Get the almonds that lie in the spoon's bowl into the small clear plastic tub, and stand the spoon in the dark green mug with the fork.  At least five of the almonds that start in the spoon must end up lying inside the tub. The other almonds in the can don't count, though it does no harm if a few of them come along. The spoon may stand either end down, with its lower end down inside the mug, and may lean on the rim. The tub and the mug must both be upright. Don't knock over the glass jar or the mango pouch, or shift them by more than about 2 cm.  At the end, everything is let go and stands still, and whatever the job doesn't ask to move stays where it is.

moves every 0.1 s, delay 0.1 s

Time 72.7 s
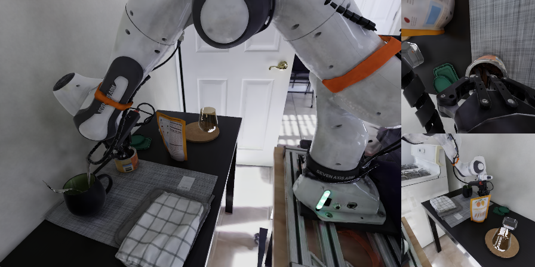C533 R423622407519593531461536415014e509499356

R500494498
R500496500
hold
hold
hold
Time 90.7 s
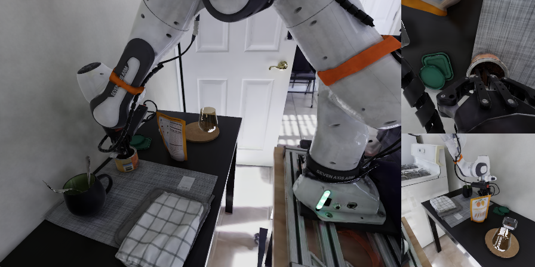C533 R422622409503598517481517403015e514493366

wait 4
R500500498
R500500497
R500500497
R500500496
R500500495
R500499494
R500499493
R500499493
R500499494
R501499495
R501499496
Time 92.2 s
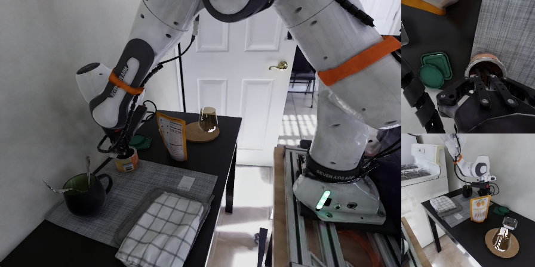C533 R421622408503598517482517403015e514493365

R501499497
R501499498
R502499498
R502499499
R502499499
R502499500
R502499500
R502499500
R502499500
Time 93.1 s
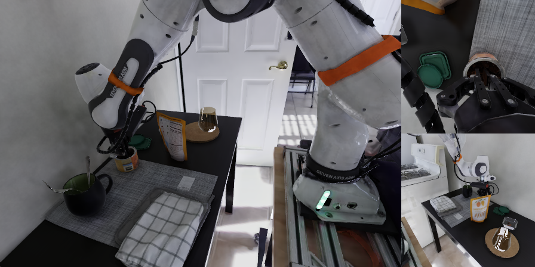C533 R421622407503599517482517403015e514493365

R502499500
R502499500
R502499500
hold
hold
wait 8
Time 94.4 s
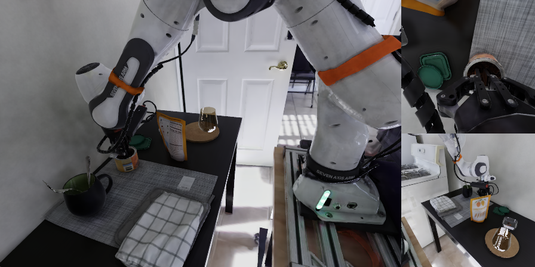C533 R422622407503599517482517403015e514493365

hold
hold
hold
R500499502
R500500503
R500500505
R500500504
R500500503
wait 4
R500502501
R500502501
R500502501
R499502501
R499502501
R499502501
R499502501
R499502500
R499514502
R499516502
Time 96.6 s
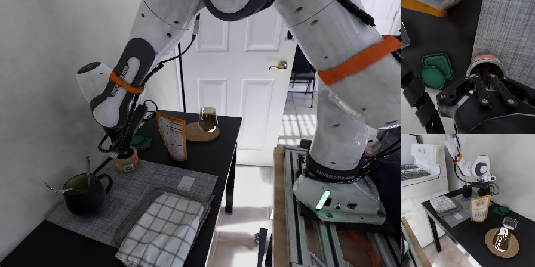C533 R422622408504598517481517403015e514493365

R498517502
R498514502
R498513501
R498513501
R498512501
R498512501
R498511501
R497510500
R497510499
R497509498
R497509498
R497508497
R497507496
R497507495
R497506495
R496505494
R496505493
R496504493
R496504493
R497504493
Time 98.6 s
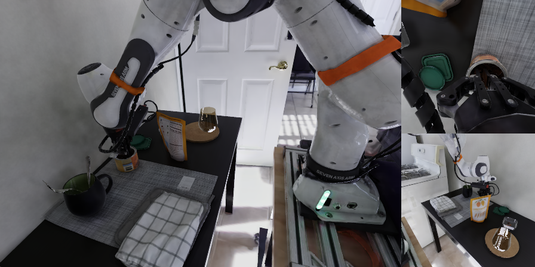C533 R423623408504598517482517403015e514493365

R497504494
R497503495
R500500500
R500500500
hold
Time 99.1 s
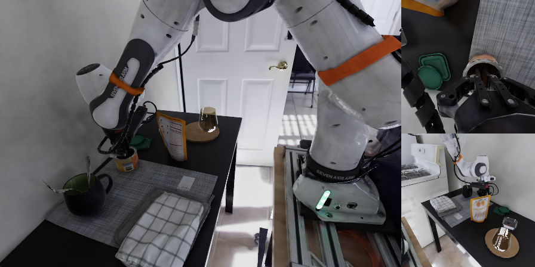C533 R422623407504599516482517403015e514493365

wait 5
R500496500
R500492500
R500484499
R499476498
R500472498500500500540
R502471499500500499540
R504477499500500499539
R505484500500500498530
R506489500500500498521
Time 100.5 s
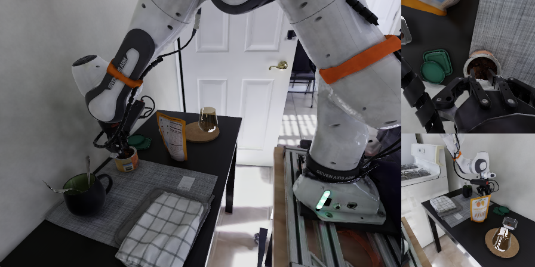C533 R420617406502599517482517403040e516490365

R506493499500500498512
R506493500
R506493500
R505493500
R504494500
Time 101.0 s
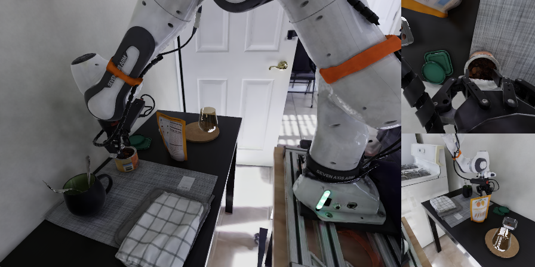C533 R421616406503599517482517403056e517490365

R503496500
R502499500
hold
hold
hold
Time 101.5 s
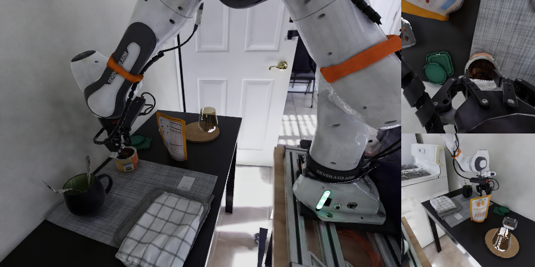C533 R422614406504599516482517403056e518489364

R498501501
R498500501
R498500500
R498501500
R498501500
R498501501
R498501501
R498501501
R498501501
R498501501
R498501501
R498501501
R498501500
R498501500
R498500500501500500500
R498500500502501500500
R498500500505501500500
R498500499508502499500
R498501497512503498500
R499502496514504498500
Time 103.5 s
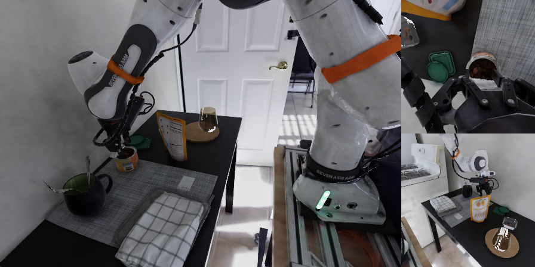C533 R422614406504598522483522404056e517489362

R500502496514504497500
R501502498513504497500
R502501500509503497500
R502500503507503498500
R502500504504503498500
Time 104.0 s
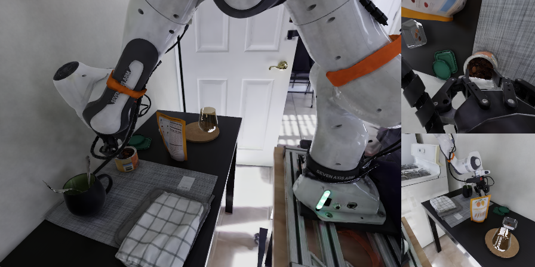C533 R421614404506593536481536409056e516490356

R503499504503503498500
R503500503502503498500
R503500502501502498500
R502500501
hold
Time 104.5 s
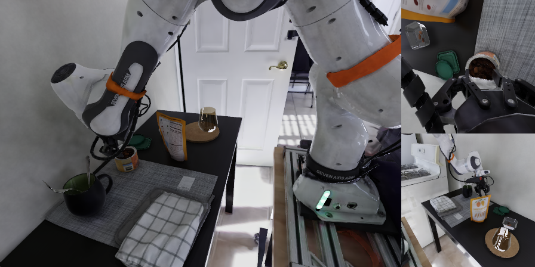C533 R422614405508592538480539410056e515491355

hold
hold
hold
hold
R500501500499501500460
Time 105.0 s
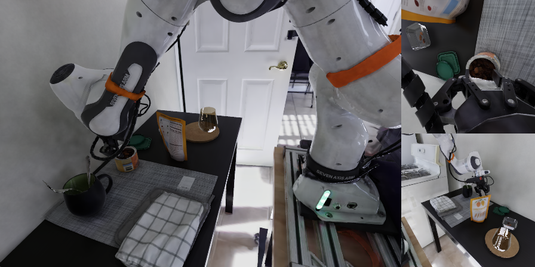C533 R422614405509592538480539410056e515491355

R501501501499502500460
R501503504496505500460
R501505506494508499470
R500508507492509499479
R499511507491508500489
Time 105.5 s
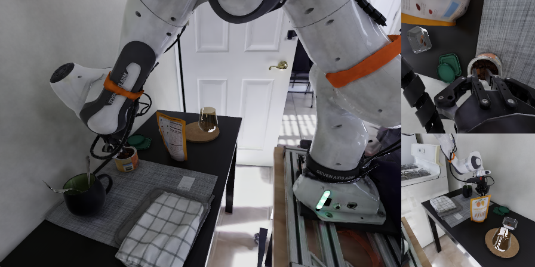C533 R423614407512592537476539411021e514492355

R497514504492505500500
R497515501494502500500
R497515498495500500500
R497514496495500500500
R496513496495500501500
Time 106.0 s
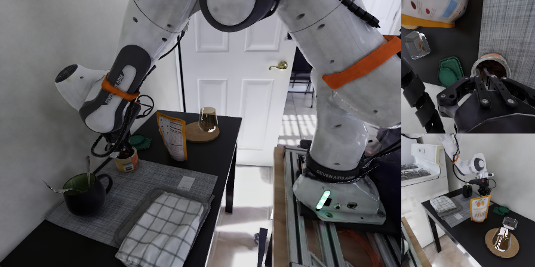C533 R423618410514593534471536412014e512495358

R496512498495500501500
R496510498495499502500
R497509498495499502500
R496507498495499502500
R496506497495499502500
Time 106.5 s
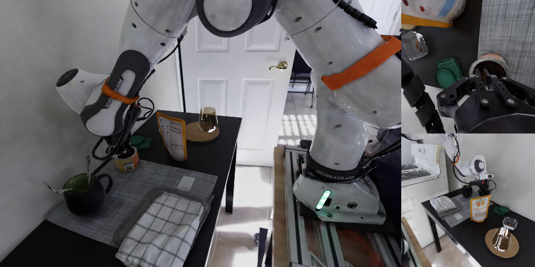C533 R423620410515593533470536412014e511496358

R495505497495499502500
R496504498496499502500
R497502499497499501500
R498501498
R499500498
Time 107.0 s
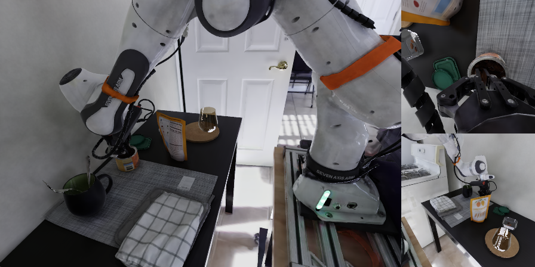C533 R422621410514595529470532410014e511497360

hold
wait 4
R501500501502499499500
R501500501503498499500
R501500502506496498500
R501499504509494497500
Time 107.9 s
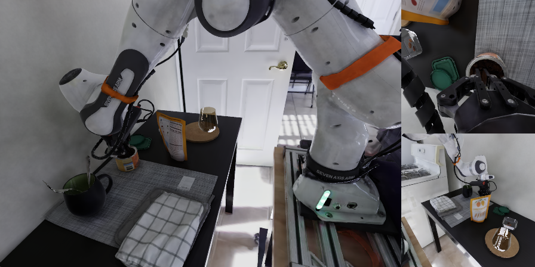C533 R422622409513595529471532410014e511497360

R502500505511493497500
R502501506511494498500
R502502506510496498500
R503503507509498499500
R503501507507499500500
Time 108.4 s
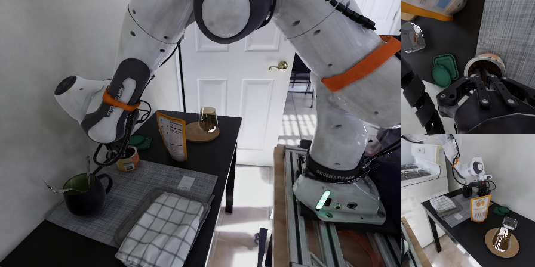C533 R422623409514592537480539410014e510498357

R503500507506500501500
R503500507505501501500
R504500507505502501500
R504500506505502501500
R504500506505501501500
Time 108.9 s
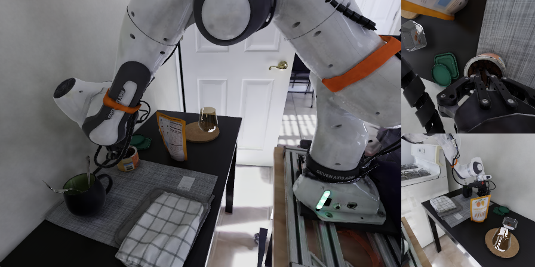C533 R422623409514591539481541411014e510499356

R504500505504501500500
R504501502
R503501501
R503501501
R502501500
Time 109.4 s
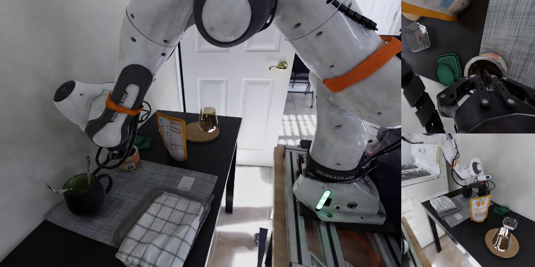C533 R422623411514589543480545413014e510499355

R502501500
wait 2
R500501497
R498501494
R498501493
R496501491
R495500489
R495500490
R494500489
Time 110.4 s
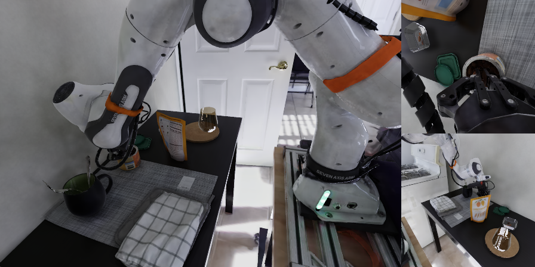C533 R422623409514589543480545413014e509499354

R492499488
R493499489
R493499489
R493499490
R493496491
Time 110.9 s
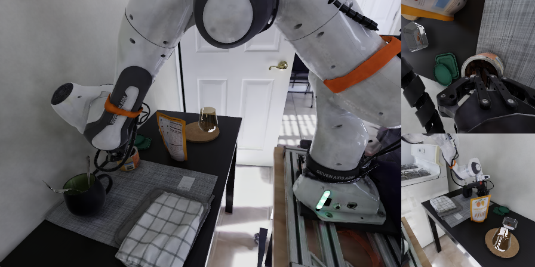C533 R421623408513589543480545413014e509499354

R494494492
R494492493
R494489494
R494489494
R494489495
R494490495
R494490495
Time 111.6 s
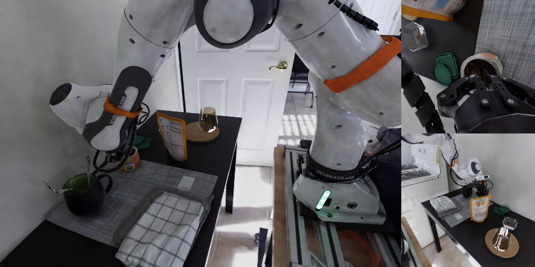C533 R421623407514589543480545413014e509499353

R495492495
R497495495
R499498497
R501499498
hold
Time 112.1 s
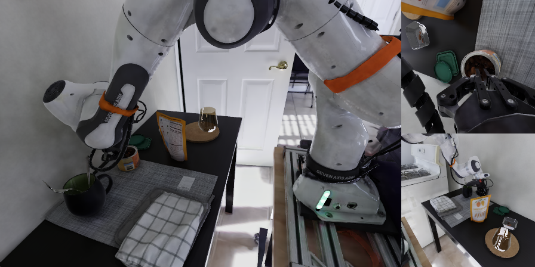C533 R420620406514589543480546413014e509499353

hold
R501500499497500501500
R502500499496500501500
R502500499492499502500
R503500500490498503500
R503500500486497505500
R504500500484496506500
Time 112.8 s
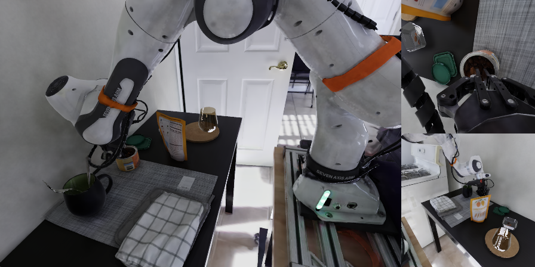C533 R420621406513592537478539411014e510498356

R505500500483495506500
R506499500483495506500
R506499499484495506500
R506500499484495506500
R506501499485495506500
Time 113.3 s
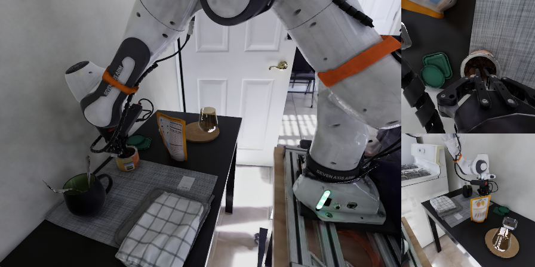C533 R420620406507598517477518404014e513494365

R506501499485495506500
R505502498489496505500
R504502497492496504500
R503503494496497503500
R502504491498497502500
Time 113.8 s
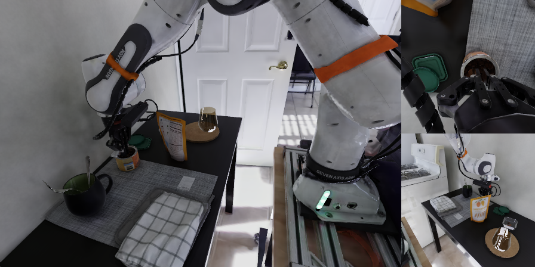C533 R421619406502600501479501402014e516492372

R502504493499498502500
R503505493
R503504495
R503504496
R503504495
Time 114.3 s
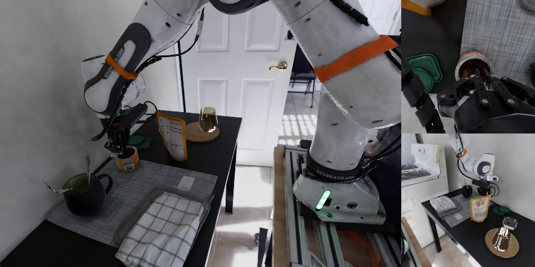C533 R421620402502600499480499402014e516492372

R503504494
R503505495
R503504497
R503504499
R503504500
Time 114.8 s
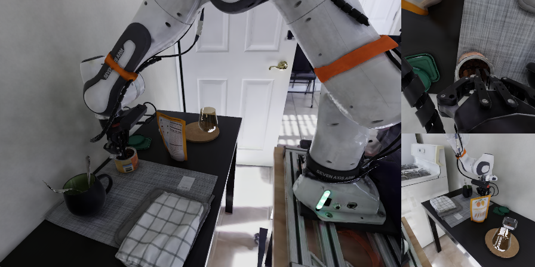C533 R420620401501600498481498402014e517492372

R503504500
R503504500
R504503500
R503502501
R503500502
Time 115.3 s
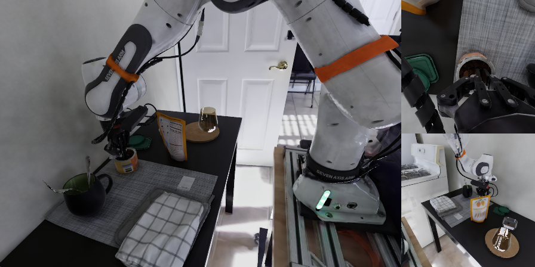C533 R421621400500600498481498402014e517492372

R501499503
R500499503
R500499502
hold
hold
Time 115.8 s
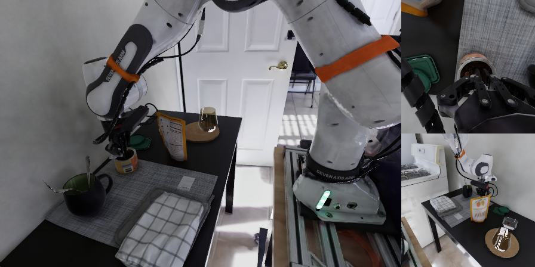C533 R421621401500600499481499402014e517491371

hold
hold
R499501500502499499500
R500501501
R500501502506500499500
R500501504509500498500
